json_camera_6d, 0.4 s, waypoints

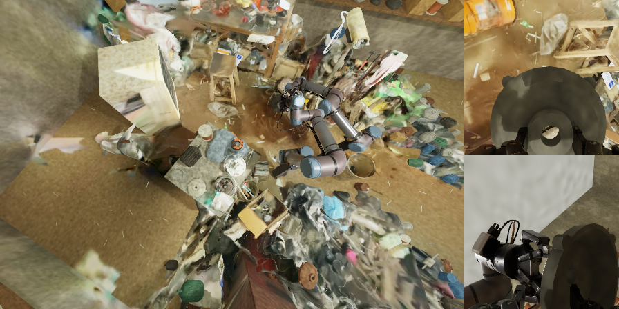R 478 -457 1386, -58 40 -70, -75 7 66, 50. L 416 -426 1345, -4 -27 96, -31 -91 -27, 50. Camera 1449, 0 -28 -96
{"right": {"position": [0.478, -0.457, 1.386], "rotation": [-0.316, -0.912, -0.262, -0.748, 0.069, 0.660], "gripper": 0.050}, "left": {"position": [0.416, -0.426, 1.345], "rotation": [-0.950, 0.310, 0.043, -0.310, -0.912, -0.267], "gripper": 0.050}}

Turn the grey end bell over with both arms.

{"right": {"position": [0.474, -0.454, 1.379], "rotation": [-0.319, -0.910, -0.265, -0.744, 0.067, 0.665], "gripper": 0.002}, "left": {"position": [0.416, -0.426, 1.345], "rotation": [-0.950, 0.310, 0.043, -0.310, -0.912, -0.267], "gripper": 0.010}}
